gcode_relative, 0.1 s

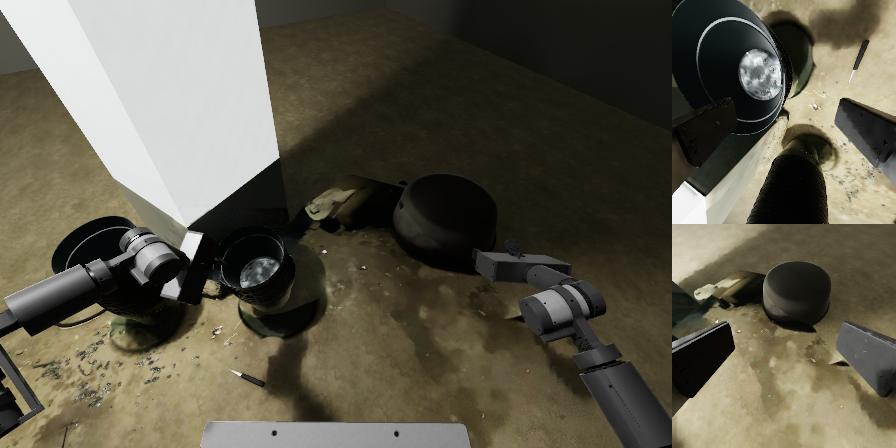R 630 -397 448, 76 0 -65, -3 -100 -4, 86. L 610 324 359, 32 -13 -94, -92 22 -34, 86. Base. Head 0 48. Camera 151 -1 1102, 67 0 -75, 0 -100 0

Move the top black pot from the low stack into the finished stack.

M100 (base) 2.5 -0.3 -0.3
